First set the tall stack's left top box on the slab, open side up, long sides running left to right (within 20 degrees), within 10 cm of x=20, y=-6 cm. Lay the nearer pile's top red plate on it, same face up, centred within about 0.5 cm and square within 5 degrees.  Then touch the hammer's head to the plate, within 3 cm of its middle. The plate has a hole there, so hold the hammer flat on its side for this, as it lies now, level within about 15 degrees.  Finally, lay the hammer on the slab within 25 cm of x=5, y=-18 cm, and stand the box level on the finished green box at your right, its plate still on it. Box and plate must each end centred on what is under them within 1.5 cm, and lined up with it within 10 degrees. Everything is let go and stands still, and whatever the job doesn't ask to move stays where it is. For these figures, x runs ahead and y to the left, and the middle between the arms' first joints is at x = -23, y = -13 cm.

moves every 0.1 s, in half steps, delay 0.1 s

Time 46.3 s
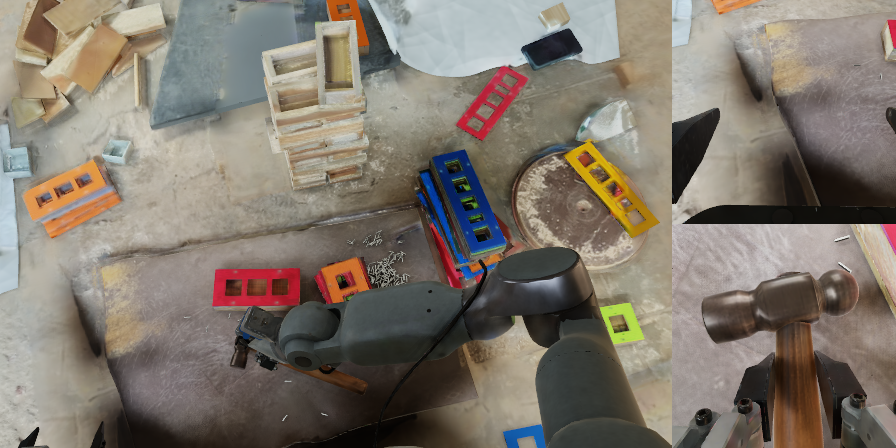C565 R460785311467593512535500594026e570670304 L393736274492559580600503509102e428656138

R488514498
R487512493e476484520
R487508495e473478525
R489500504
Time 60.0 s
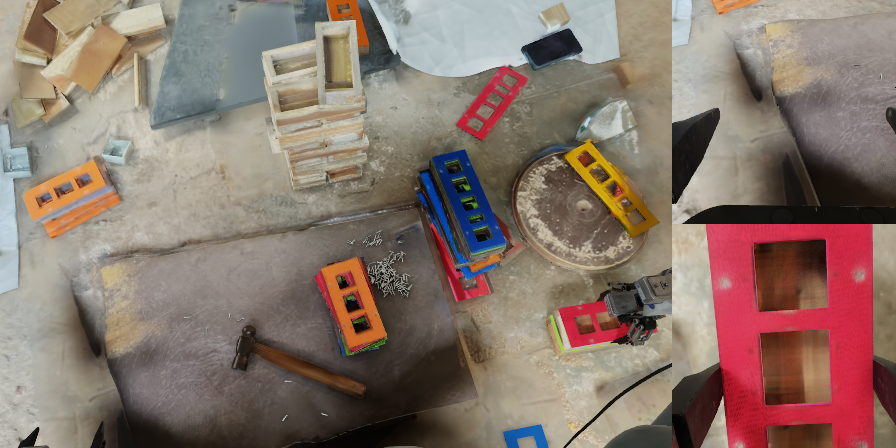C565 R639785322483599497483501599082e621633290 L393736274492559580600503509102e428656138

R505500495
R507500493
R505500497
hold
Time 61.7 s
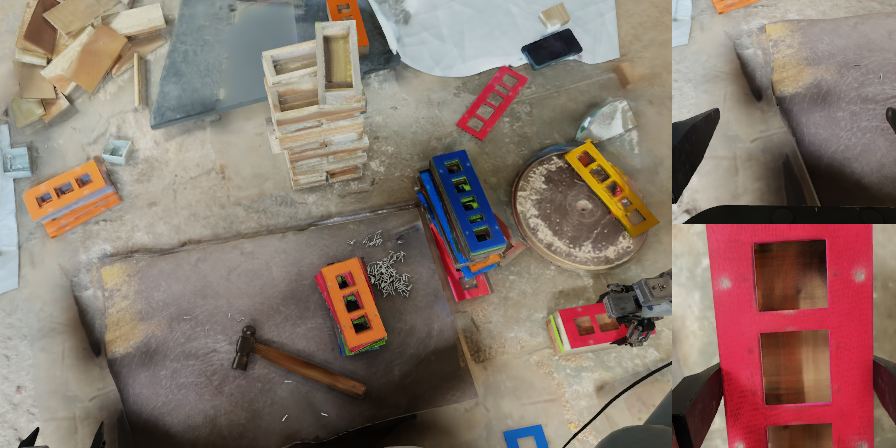C565 R641790323484599496483501599082e618640291 L393736274492559580600503509102e428656138

R497504504
R498504502
R498504502
R498504502
R498504502
R498504502
R496504501
R496504501
R498504502
R498504502
R498504502
R498504502
R498504502500502500520
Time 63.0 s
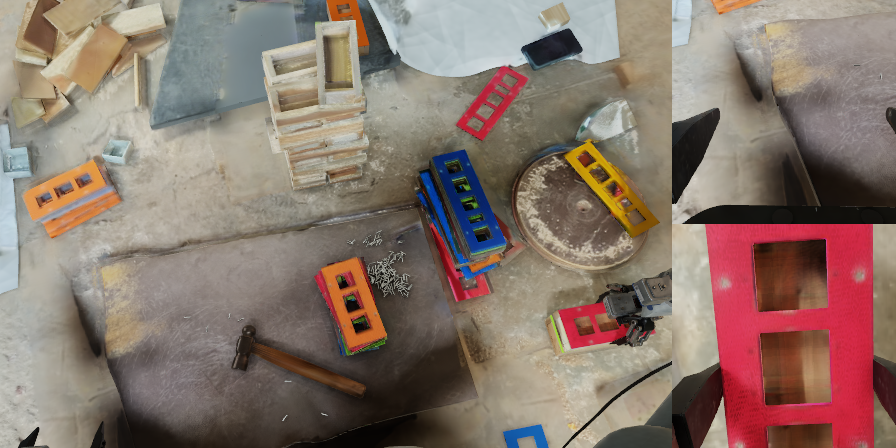C565 R641790323483599496483501599082e619641289 L393736274492559580600503509102e428656138

R498504502500502500520
R496504499500500500517
R496502501500500502506
hold
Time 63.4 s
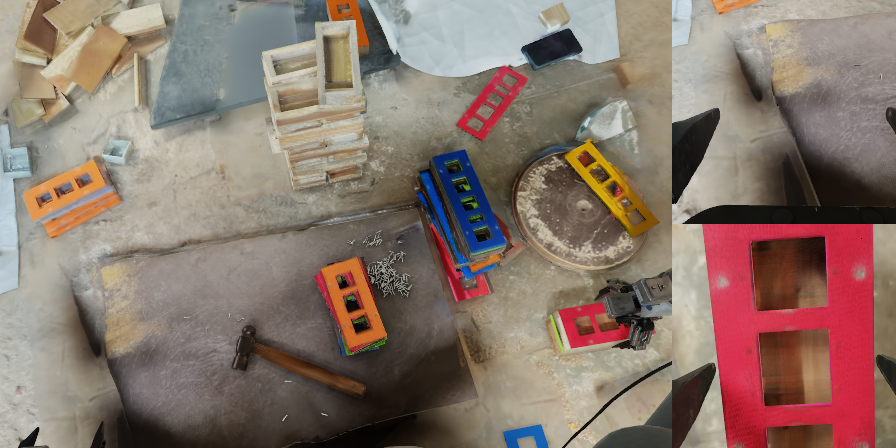C565 R641791323483599497484501599100e618642289 L393736274492559580600503509102e428656138

hold
hold
R498474498
R498450500
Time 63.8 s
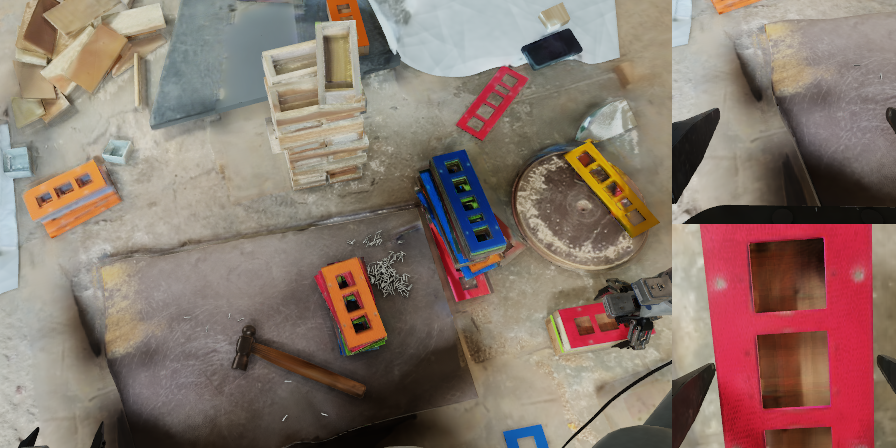C565 R640789323483598496484501599100e620639288 L393736274492559580600503509102e428656138

R498424502
R492412500
R489422502
R487440502e534458452
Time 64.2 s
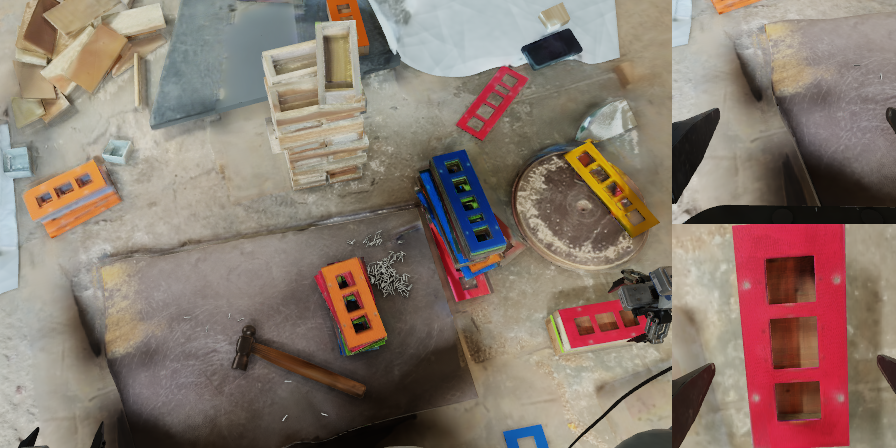C565 R642775323484599496484501599100e626627284 L393736274492559580600503509102e428656138

R489470502e518482469
R491490506
R496502499
hold
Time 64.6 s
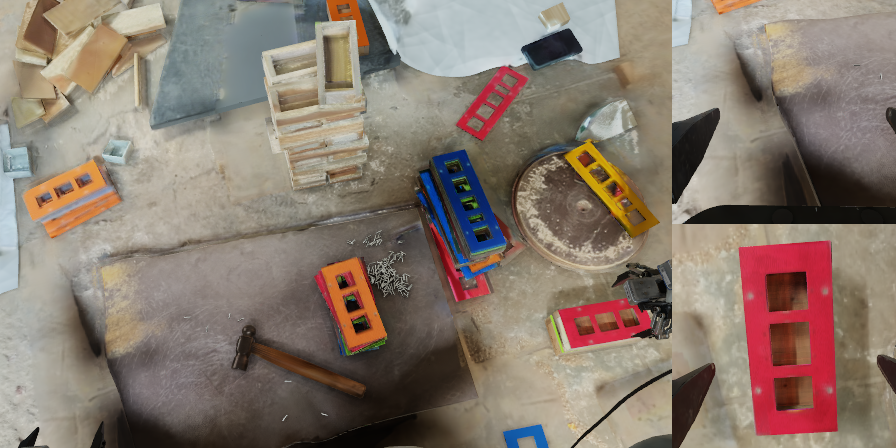C565 R641769323483598497484501599100e630622279 L393736274492559580600503509102e428656138

hold
hold
hold
hold
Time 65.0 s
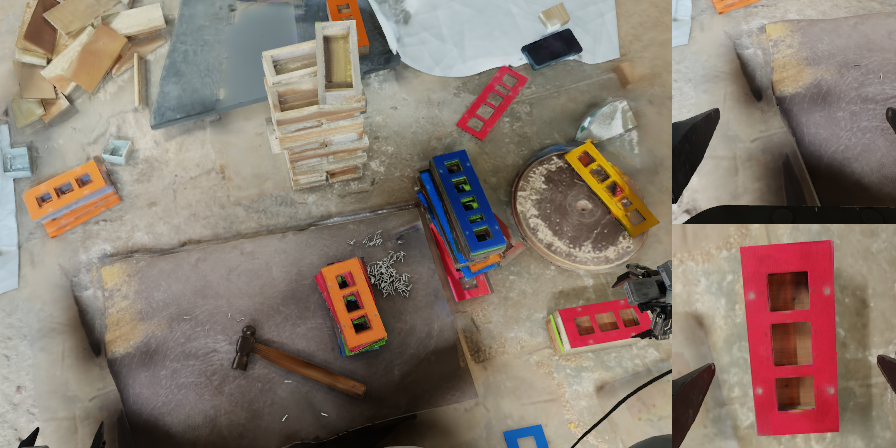C565 R641769323483598496484501599100e630623279 L393736274492559580600503509102e428656138

hold
hold
hold
hold
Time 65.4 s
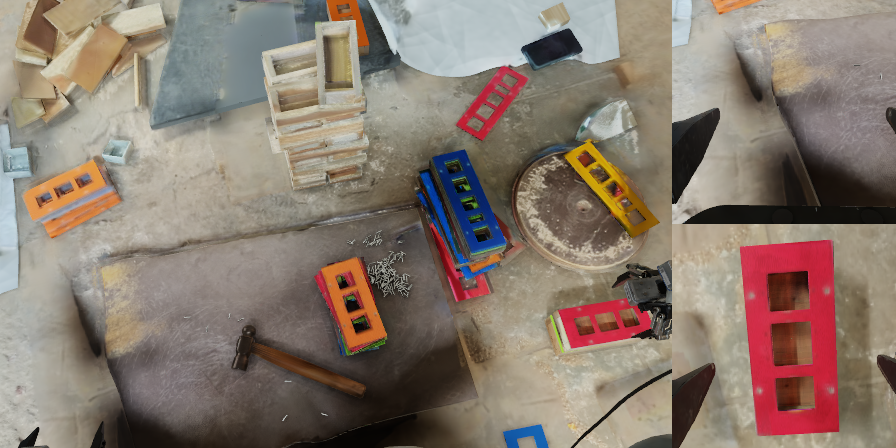C565 R641769323483598496484501599100e630623279 L393736274492559580600503509102e428656138

hold
hold
hold
hold
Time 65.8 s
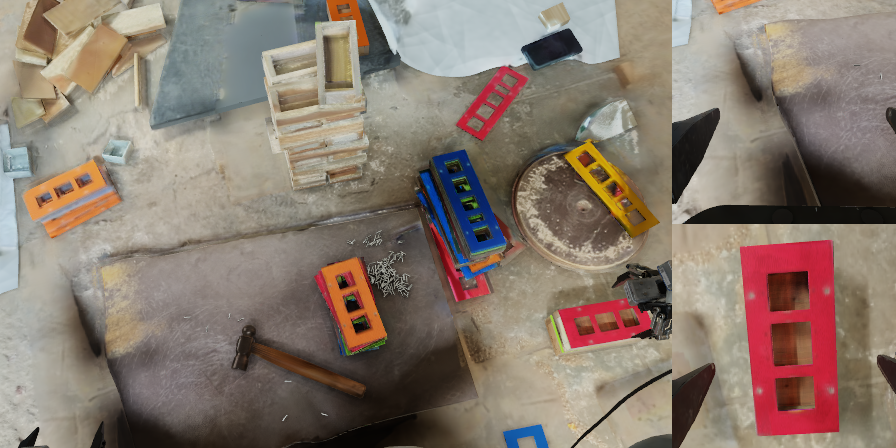C565 R641769323483598496484501599100e630623279 L393736274492559580600503509102e428656138

done
